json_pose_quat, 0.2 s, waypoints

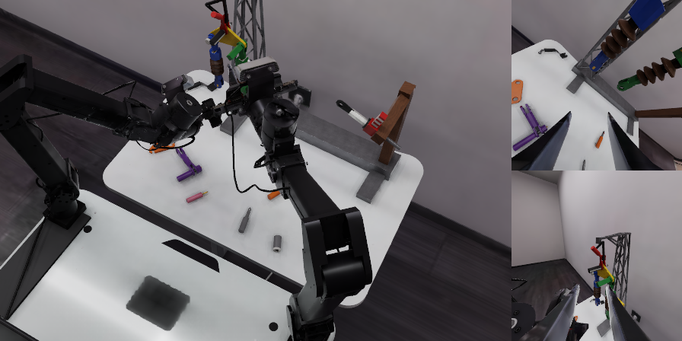R 312 20 405, 61 78 13, 79 -62 2, 39. L 325 114 200, 85 -4 -52, 32 -74 59, 53. Camera -399 -397 1233, 51 27 -82, 48 -88 0
{"right": {"position": [0.312, 0.020, 0.405], "rotation": [0.324, -0.590, -0.293, -0.680], "gripper": 0.039}, "left": {"position": [0.325, 0.114, 0.200], "rotation": [0.193, 0.818, 0.303, 0.449], "gripper": 0.053}}

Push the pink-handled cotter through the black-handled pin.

{"right": {"position": [0.313, 0.020, 0.404], "gripper": 0.040}, "left": {"position": [0.318, 0.115, 0.203], "rotation": [0.194, 0.814, 0.308, 0.453], "gripper": 0.054}}
